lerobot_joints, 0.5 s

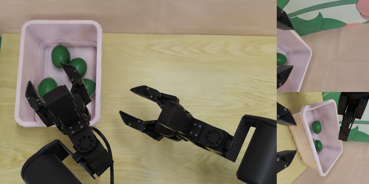R joints -7 -39 41 -143 -30 53 0, 337 63 168, 45 74 -50, 87 -49 7, 55. L joints 16 17 -17 -148 39 45 76, 396 252 218, 78 48 -41, 50 -86 -5, 78. Camera 178 50 971, 22 -1 -98, -4 -100 0
{"right_j1.pos": -7.4, "right_j2.pos": -38.5, "right_j3.pos": 40.9, "right_j4.pos": -143.3, "right_j5.pos": -29.5, "right_j6.pos": 53.4, "right_j7.pos": -0.1, "right_grip.pos": 51, "left_j1.pos": 15.8, "left_j2.pos": 17.3, "left_j3.pos": -17.1, "left_j4.pos": -148.4, "left_j5.pos": 39.1, "left_j6.pos": 45.4, "left_j7.pos": 76.2, "left_grip.pos": 72}

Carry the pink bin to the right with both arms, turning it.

{"right_j1.pos": -20.5, "right_j2.pos": -34.3, "right_j3.pos": 51.0, "right_j4.pos": -139.6, "right_j5.pos": -27.1, "right_j6.pos": 58.1, "right_j7.pos": 9.4, "right_grip.pos": 51, "left_j1.pos": 16.7, "left_j2.pos": 15.4, "left_j3.pos": 13.0, "left_j4.pos": -155.2, "left_j5.pos": 80.3, "left_j6.pos": 66.0, "left_j7.pos": 77.0, "left_grip.pos": 73}
